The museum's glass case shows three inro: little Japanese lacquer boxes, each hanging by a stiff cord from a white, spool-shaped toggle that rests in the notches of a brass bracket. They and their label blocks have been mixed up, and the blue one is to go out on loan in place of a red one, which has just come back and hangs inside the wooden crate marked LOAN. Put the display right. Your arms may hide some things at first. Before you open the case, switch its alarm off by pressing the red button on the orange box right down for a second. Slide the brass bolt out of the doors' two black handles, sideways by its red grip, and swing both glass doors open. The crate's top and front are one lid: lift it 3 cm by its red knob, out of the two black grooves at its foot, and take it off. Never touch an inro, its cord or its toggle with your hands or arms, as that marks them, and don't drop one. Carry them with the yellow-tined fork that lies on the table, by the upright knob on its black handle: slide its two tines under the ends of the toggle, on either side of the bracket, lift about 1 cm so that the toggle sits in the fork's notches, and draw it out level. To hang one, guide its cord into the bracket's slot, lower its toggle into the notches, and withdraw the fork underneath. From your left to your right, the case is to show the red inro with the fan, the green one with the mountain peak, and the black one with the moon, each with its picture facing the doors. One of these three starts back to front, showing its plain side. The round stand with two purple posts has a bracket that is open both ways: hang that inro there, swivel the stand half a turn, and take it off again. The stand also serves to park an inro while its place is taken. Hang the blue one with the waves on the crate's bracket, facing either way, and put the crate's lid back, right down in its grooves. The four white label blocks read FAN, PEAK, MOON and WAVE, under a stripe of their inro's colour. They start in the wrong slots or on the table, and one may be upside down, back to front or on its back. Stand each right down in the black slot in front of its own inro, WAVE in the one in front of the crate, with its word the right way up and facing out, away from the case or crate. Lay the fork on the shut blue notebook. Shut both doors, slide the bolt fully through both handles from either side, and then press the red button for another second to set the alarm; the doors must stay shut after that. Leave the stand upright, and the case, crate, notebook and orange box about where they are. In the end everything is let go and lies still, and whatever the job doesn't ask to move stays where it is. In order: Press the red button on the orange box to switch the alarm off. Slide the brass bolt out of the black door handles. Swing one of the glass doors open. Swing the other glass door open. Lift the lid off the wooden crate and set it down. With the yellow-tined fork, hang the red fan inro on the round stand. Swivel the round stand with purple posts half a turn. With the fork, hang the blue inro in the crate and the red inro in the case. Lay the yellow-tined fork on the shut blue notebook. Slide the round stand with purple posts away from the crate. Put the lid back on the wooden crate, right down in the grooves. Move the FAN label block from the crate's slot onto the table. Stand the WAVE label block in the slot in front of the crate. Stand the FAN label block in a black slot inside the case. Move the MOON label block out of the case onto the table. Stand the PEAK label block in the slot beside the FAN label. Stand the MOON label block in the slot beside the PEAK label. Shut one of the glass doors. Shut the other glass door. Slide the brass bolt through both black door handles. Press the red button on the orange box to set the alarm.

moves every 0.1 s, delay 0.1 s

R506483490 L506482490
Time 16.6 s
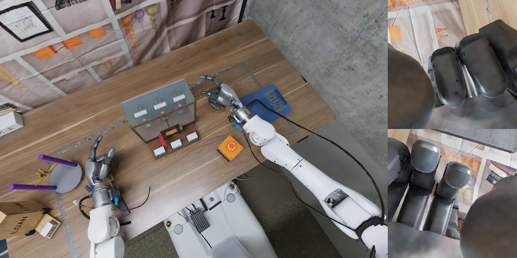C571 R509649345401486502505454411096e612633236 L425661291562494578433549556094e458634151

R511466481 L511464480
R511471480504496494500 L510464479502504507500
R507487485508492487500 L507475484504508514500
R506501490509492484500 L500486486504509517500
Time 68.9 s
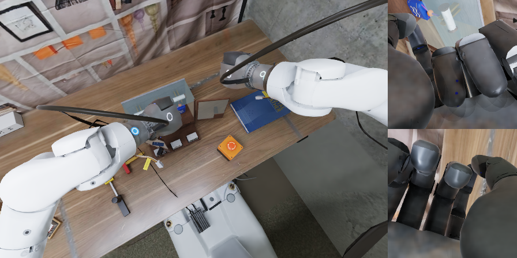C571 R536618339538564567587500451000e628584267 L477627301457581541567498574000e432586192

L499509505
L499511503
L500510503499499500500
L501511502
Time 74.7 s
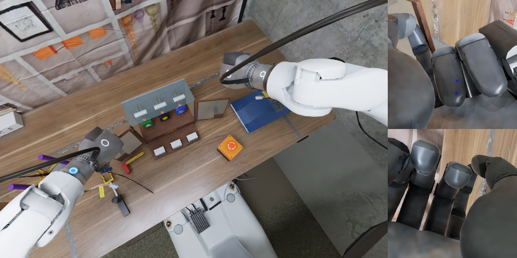C571 R536618339538564567587500451000e628584267 L434639280445583511521500598000e424590161

L493464490502494496500
L479471490504488491500
L468482486505485489514
L467488485505485489509
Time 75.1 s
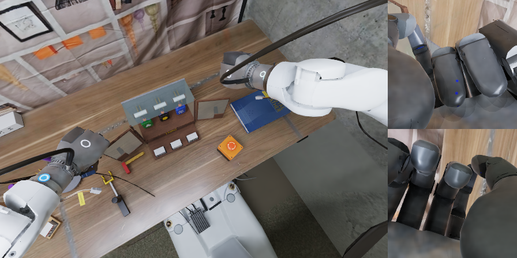C571 R536618339538564567587500451000e628584267 L430628276451587509510496599001e422585156

L478494489503490493507
L478496489502490493538
L474497486503488490537e503498479
L474498488503490493519e503501483
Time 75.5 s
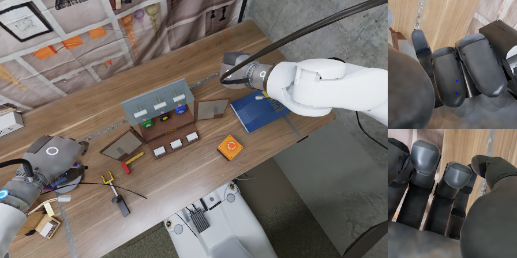C571 R536618339538564567587500451000e628584267 L421625272461592506494491599033e422582147

L475500487503490493500
L473501485504488490500
L472501486502489493500
L472504485502490493500e505500485
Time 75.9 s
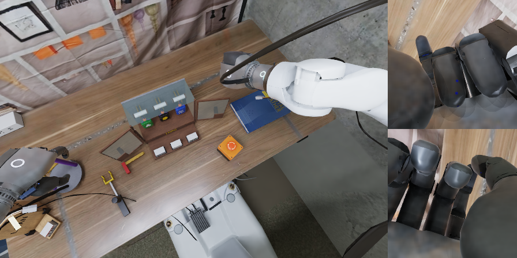C571 R536618339538564567587500451000e628584267 L410624267471596506478487597043e423580139

L473504483504489491500e506501483
L472505483503489492500
L471504483503490493500
L470505482503489492500
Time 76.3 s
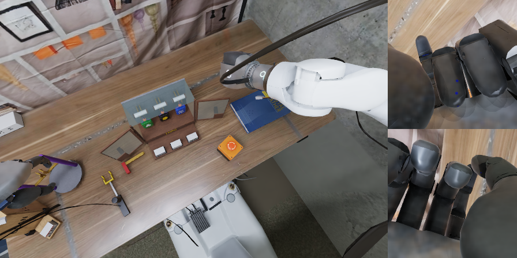C571 R536618339538564567587500451000e628584267 L400625261481598507464486592043e425579133

L469507481502489493500e505503488
L471508480502489493500e506514489
L471507479503488492500
L470505480503489493500
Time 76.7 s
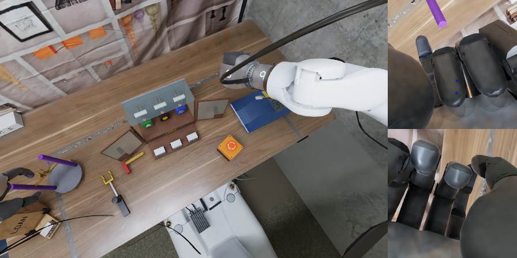C571 R536618339538564567587500451000e628584267 L389628254490599509449487585043e427580128

L470505480504489492500e507527492
L470506478504489492500e508534493
L471506479504489492500
L471502479504489492500
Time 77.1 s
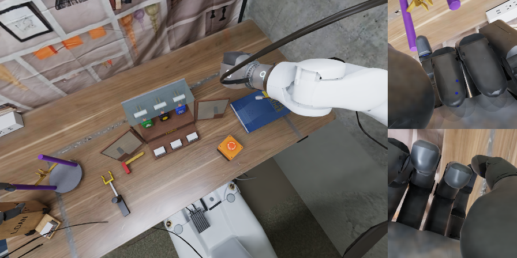C571 R536618339538564567587500451000e628584267 L377630246499599513436489576043e430588125

L471503477504489492500e507519496
L470505475504489492500e508520496
L471503475505489492500
L470499475505489493500
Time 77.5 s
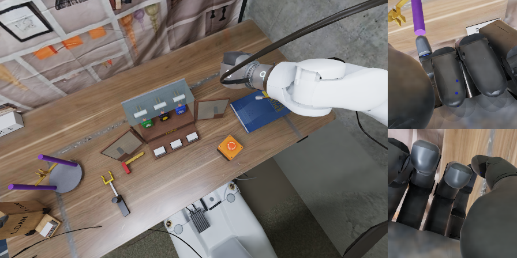C571 R536618339538564567587500451000e628584267 L366632237507598519424493565043e432594124

L473501475504489493500
L482502482502493495500
L486500485502494496500
L487498486502495496500
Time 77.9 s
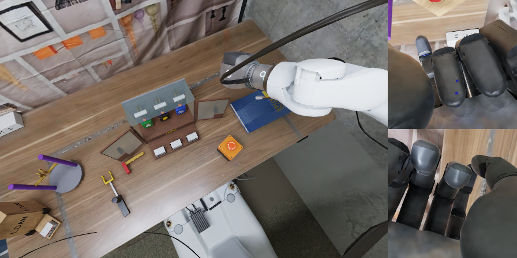C571 R536618339538564567587500451000e628584267 L357632229512596525417496555043e434596122

L487499486502495496500
L489499488502495496500
L493499491501496497500
L494500493501497498500
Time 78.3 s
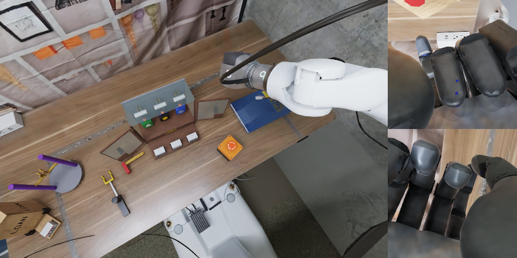C571 R536618339538564567587500451000e628584267 L353631224514595528413498550043e434596122

L495500494501498498500
L495501494501498498500
L495500494501498498500
L496499494501498498500
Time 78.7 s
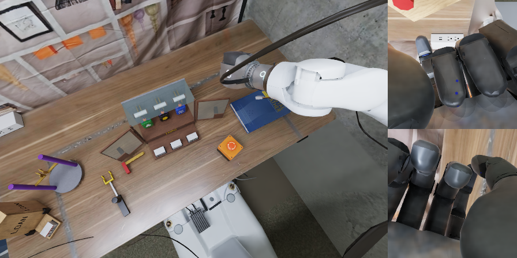C571 R536618339538564567587500451000e628584267 L350631221515594529412500547043e434596122

L497499496
hold
hold
hold
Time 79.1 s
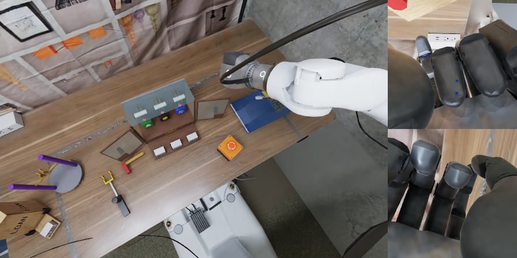C571 R536618339538564567587500451000e628584267 L349631220516594530411500545043e434597122

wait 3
L502512503
L503521505
L503521504
L503518503
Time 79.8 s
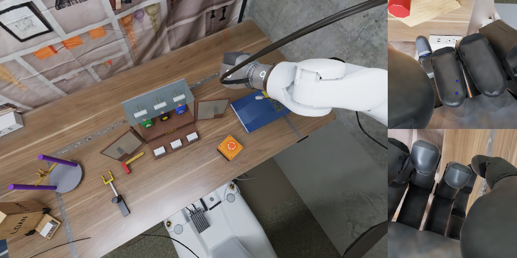C571 R536618339538564567587500451000e628584267 L350635221516594531411501546043e434598122

L502514504
L502513504
L501512503
L501509503
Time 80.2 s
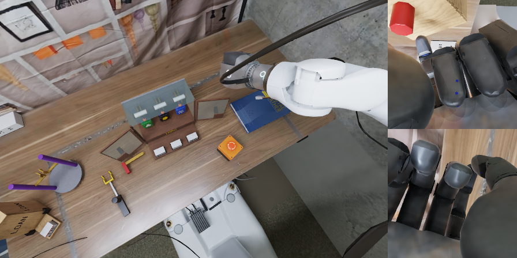C571 R536618339538564567587500451000e628584267 L351641223517594530411501546043e435600123

L501509502
L501509502
L500506501
L501503502500499500489
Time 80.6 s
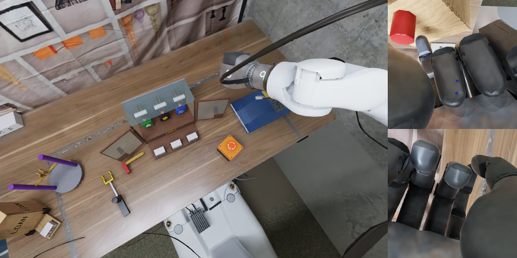C571 R536618339538564567587500451000e628584267 L351643224517594530411501546043e435601124

L500500503500499500489
L501499504500500500486
L500500504500500501491
L500500503500500501473
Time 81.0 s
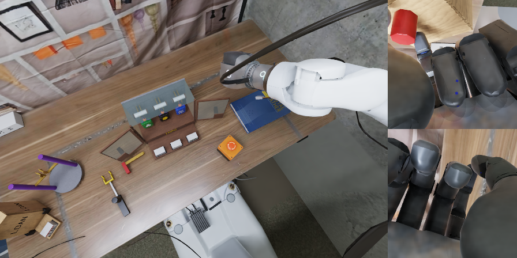C571 R536618339538564567587500451000e628584267 L351644225516594531411501545027e435601124

L500500501500500500477
L500500500500500500483
L500500500500500500483
L500500500500500500483
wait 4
L499497501
L497493502
L497486502
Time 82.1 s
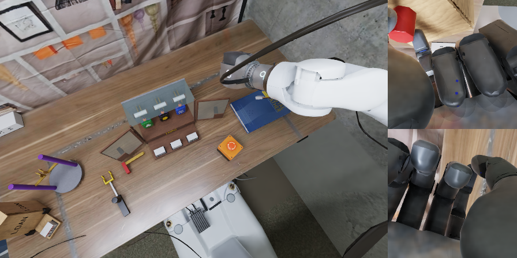C571 R536618339538564567587500451000e628584267 L351643225516594531411501545020e435601124

L498480501
L499477501
L500477500
L511485494
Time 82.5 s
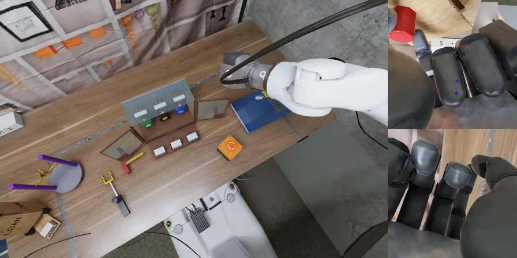C571 R536618339538564567587500451000e628584267 L351637226517594531411501545020e435599123

L523492488
L531498484
L532498483
L531496484
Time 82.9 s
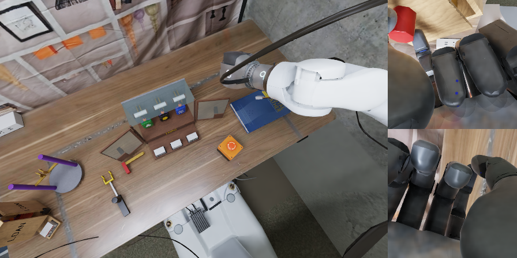C571 R536618339538564567587500451000e628584267 L360635221517594531411501545020e440601115

L531495485
L529481495503504503490
L527466506506508505490
L525453516509512507490
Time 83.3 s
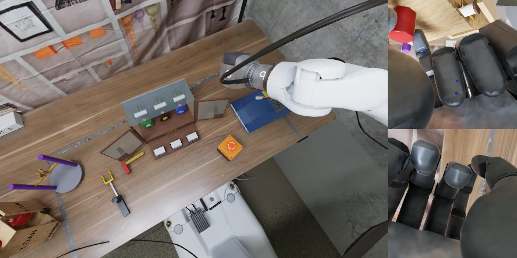C571 R536618339538564567587500451000e628584267 L371631218516593532412499548020e447604107

L525449521510513508490
L523450524510513510490
L523451527511513511490
L523454530511513512490
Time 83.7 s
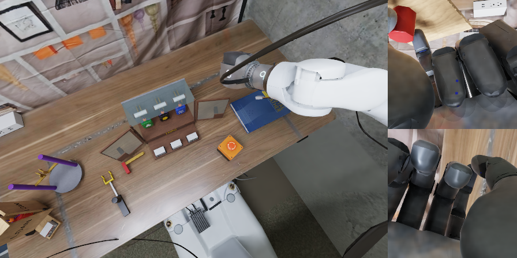C571 R536618339538564567587500451000e628584267 L381613226512590542423482561020e446604108

L523459532511513513490
L522466534510512514490
L519472534509511514490
L516480532507510513490
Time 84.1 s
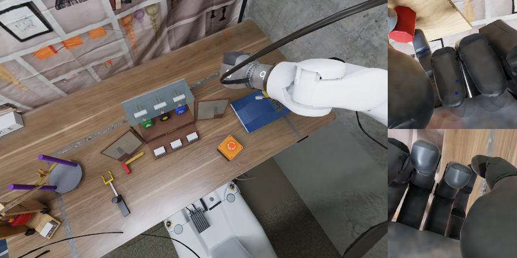C571 R536618339538564567587500451000e628584267 L390597239504584554440459569020e442603113

L512487527506507512490
L509493521504505509490
L507496514502504505490
L505497512502503506490
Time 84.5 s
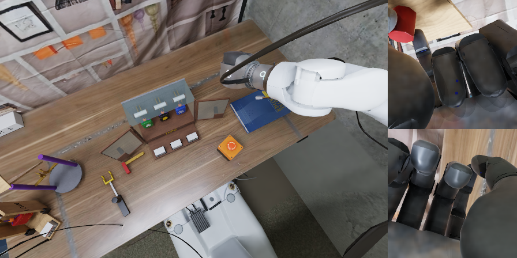C571 R536618339538564567587500451000e628584267 L394592248497580560453446570020e438602118

L503498512502502506490
L505499511502503505490
L504499509502502505490
L503499508502502504490
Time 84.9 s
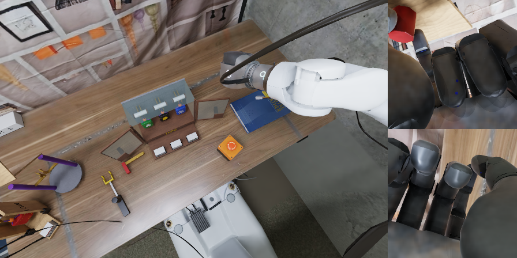C571 R536618339538564567587500451000e628584267 L395591252492578562460441570020e437601120

L503499508501502503490
L502499508501502504490
L502499507501501504490
L502500504
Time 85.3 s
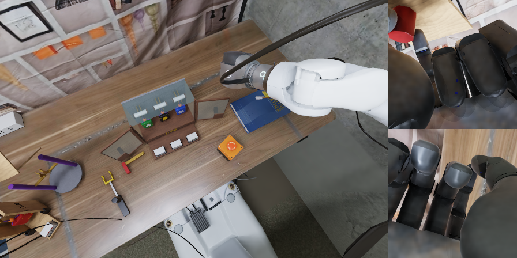C571 R536618339538564567587500451000e628584267 L396591255490577563465438570020e436600122

L501499502
L500498501
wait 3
L503503514502503508490
L506506527504505516490
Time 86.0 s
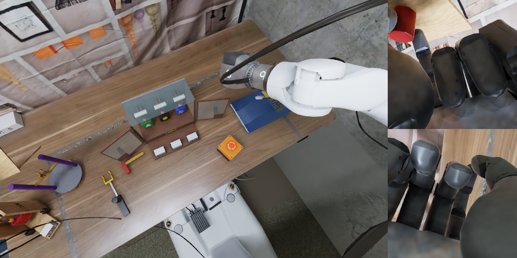C571 R536618339538564567587500451000e628584267 L397591257487576564468436569020e435600123

L509514533503506518490
L508519532501505518490
L506524530500505518490
L505526528500505518490
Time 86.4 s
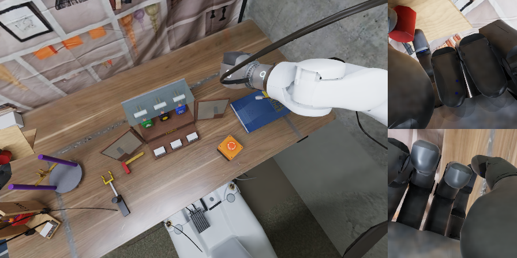C571 R536618339538564567587500451000e628584267 L399596269472568568491428568020e432599130

L502518517500503510490
L502520515499502509490
L499526517498502515490
L501522514498502511490
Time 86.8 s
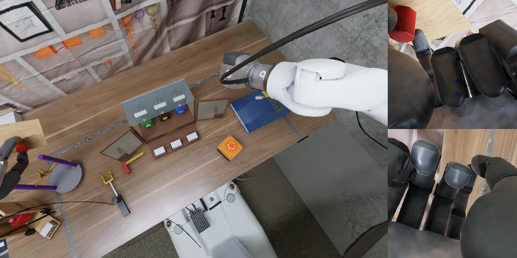C571 R536618339538564567587500451000e628584267 L399604276461562569509428569020e430600136

L501523512498502510490
L497527514498502514490
L500526512498501510490
L501528510497501510490
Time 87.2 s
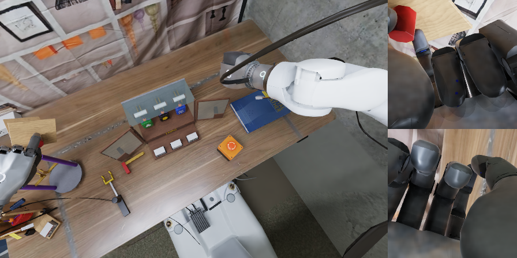C571 R536618339538564567587500451000e628584267 L398614281453556568523434571020e429601140

L498531510496502513490
L499527509496502510490
L498529507495502510490
L496532507495502513490
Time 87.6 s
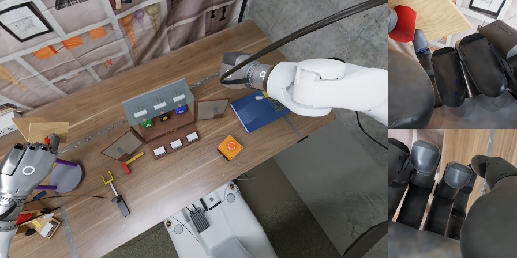C571 R536618339538564567587500451000e628584267 L397626285445551566535443574020e430602144

L498530506495501511490
L499532504494502510490
L497533504494502512490
L497531503495502511490
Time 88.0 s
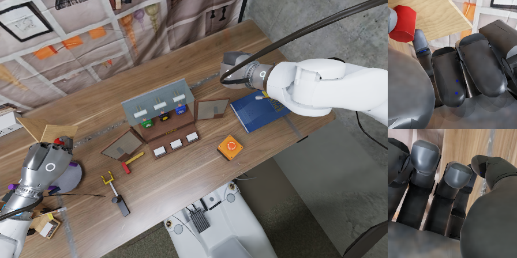C571 R536618339538564567587500451000e628584267 L395638287438546564546456577020e430603147

L499533502494502510490
L496535501493502511490
L496532501493502510490
L497534499493502510490
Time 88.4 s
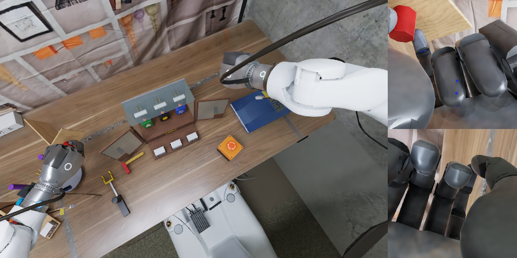C571 R536618339538564567587500451000e628584267 L394651287433541562555471579020e430605151

L497535498492502511490
L497534497492502509490
L497534497492502509490
L496532497492502509490
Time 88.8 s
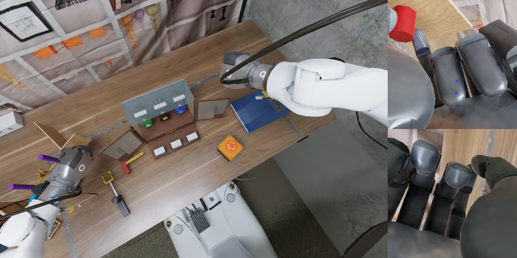C571 R536618339538564567587500451000e628584267 L392664286429537560560488579020e431606154

L498529498493502508490
L499519499496501505490
L499515499
L499513500
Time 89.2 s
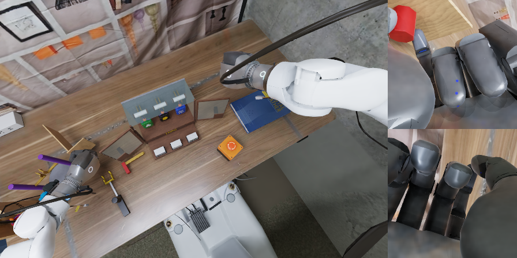C571 R536618339538564567587500451000e628584267 L391673285427535559563500578020e432608157

L499514500
L500513500
L500510499
L499507500
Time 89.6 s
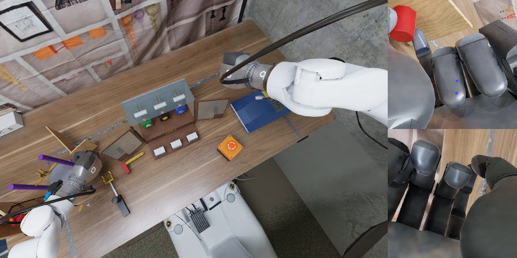C571 R536618339538564567587500451000e628584267 L391678285427535558562500578020e433609158

L500507500
L500509500
L500509500
L500506500
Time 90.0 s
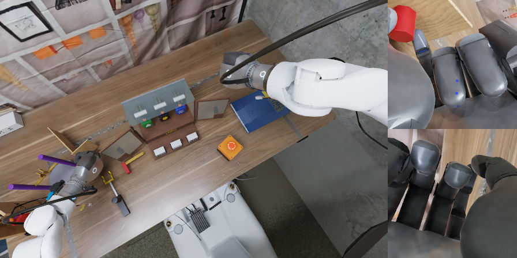C571 R536618339538564567587500451000e628584267 L391680285427535559562500578020e433610159

L500502500
L501502499
L501502499
L500502499
L501502499
L500502499
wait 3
L500499499500500500528
L499496499500500500528
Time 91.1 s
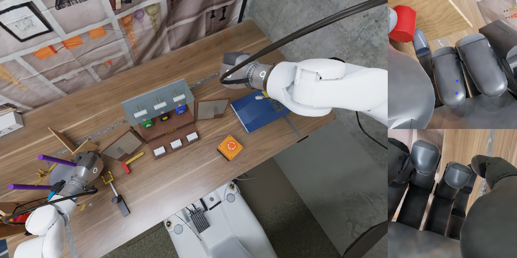C571 R536618339538564567587500451000e628584267 L391681286427534559562500578020e434610160

L499496499500500500520
L498497500
L499497501
L499498501
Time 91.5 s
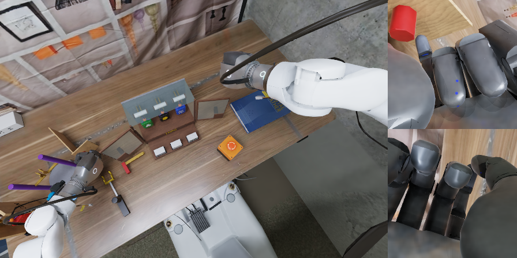C571 R536618339538564567587500451000e628584267 L391680285427534559563500578041e433610159

L499498501
L499497501
L499498501
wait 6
L506488495
L512477490
L520477482499502500500
L526485477498504500500
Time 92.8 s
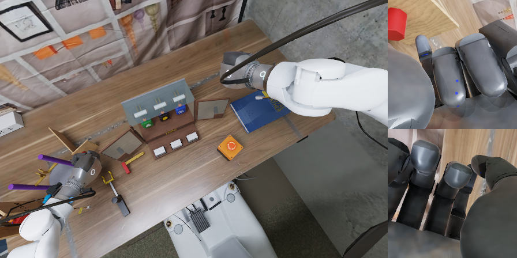C571 R536618339538564567587500451000e628584267 L393675282426535558562500579041e432608154

L521494480498504500500
L521499479498504500500
L523500475498504499500
L526501470498505499500
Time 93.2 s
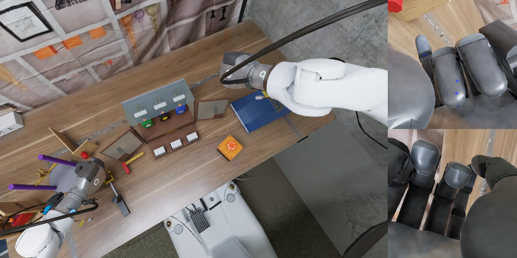C571 R536618339538564567587500451000e628584267 L401672274429537560565501576041e430603144

L517501481499504500500
L517502481498504500500
L521501476498504500500
L525501471497505500500
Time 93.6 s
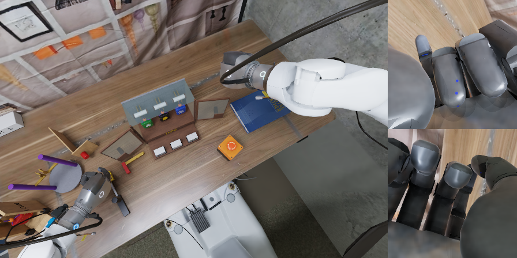C571 R536618339538564567587500451000e628584267 L408672265433539563569503572041e429598136

L518502481498504499500
L518501482498504499500
L521500476498504500500e502485482
L526501470498505500500e503480480
